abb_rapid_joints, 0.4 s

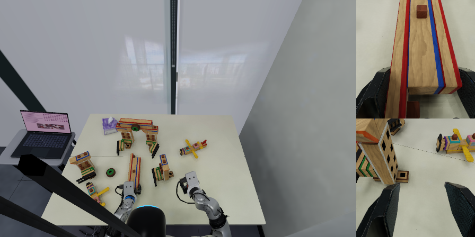R joints -24 -45 -13 -37 85 70 -31, 311 -139 150, 83 31 -47, 34 -94 -1, 49. L joints -12 21 -7 -26 -39 52 34, 330 150 24, 86 5 -51, 5 -100 -1, 64. Camera -62 -68 1000, 68 -4 -73, -3 -100 2
T_ROB_R: MoveAbsJ [-23.9,-45.2,-12.7,-37.3,85.2,70.3,-31.2], vmax, fine, tool0;
T_ROB_R: g_MoveTo 49.2;
T_ROB_L: MoveAbsJ [-12.1,21.4,-7.0,-26.4,-38.7,52.4,34.3], vmax, fine, tool0;
T_ROB_L: g_MoveTo 63.7;

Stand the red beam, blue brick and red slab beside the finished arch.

T_ROB_L: MoveAbsJ [-11.3,21.5,-8.8,-23.8,-36.8,48.7,32.4], vmax, fine, tool0;
T_ROB_L: g_MoveTo 76.2;
